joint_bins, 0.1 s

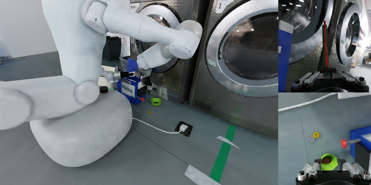R joints -10 21 -63 122 -63 4 -48, 351 -202 226, 36 16 -92, 12 97 22, 36. L joints 39 -56 39 -77 -57 -36 22, 457 -66 310, 54 -83 13, -83 -49 26, 13. Camera -395 -740 728, 67 56 -49, 64 -77 0

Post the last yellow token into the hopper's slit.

129 146 129 105 143 138 120 95 128 128 128 128 128 128 128 0
